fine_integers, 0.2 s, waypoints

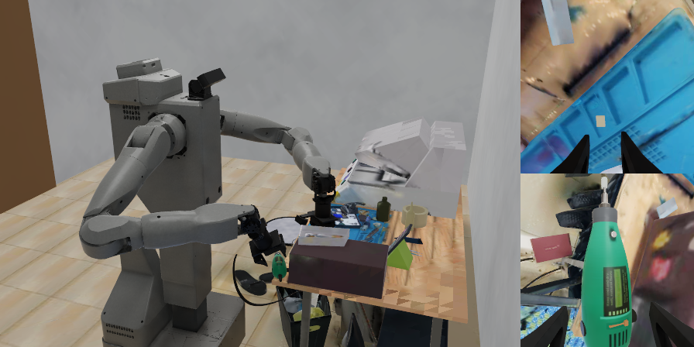R 480 -285 58, 26 46 -85, 84 32 43, 66. L 591 -61 43, 1 -1 -100, -70 71 -2, 25. Base. Head 0 57. Camera 890 -1664 882, -30 89 -34, 95 32 0
47982,-28452,5781,-16029,-25287,-8503,6590,59051,-6113,4304,-11969,29020,-250,2471,0,0,0,0,9988

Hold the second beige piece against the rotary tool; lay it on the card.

48047,-28307,5576,-16021,-25278,-8501,6581,58837,-6364,3864,-11977,29058,-101,2441,-7,-1,1,0,9989
